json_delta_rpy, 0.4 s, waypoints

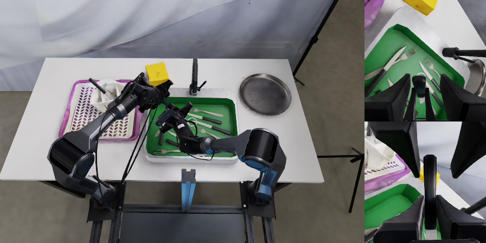R 318 45 184, 89 33 -31, 45 -73 52, 16. L 342 74 221, 48 -28 -83, 44 -74 51, 42. Camera -170 3 974, 47 -1 -88, -2 -100 0

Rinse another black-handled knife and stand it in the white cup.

{"right": {"rotation": {"roll": -0.1, "pitch": 0.0, "yaw": 0.0}, "grip": 0.00}, "left": {"position": {"x": -1.8, "y": 0.8, "z": -4.8}, "rotation": {"roll": 0.1, "pitch": 0.4, "yaw": 0.1}}}
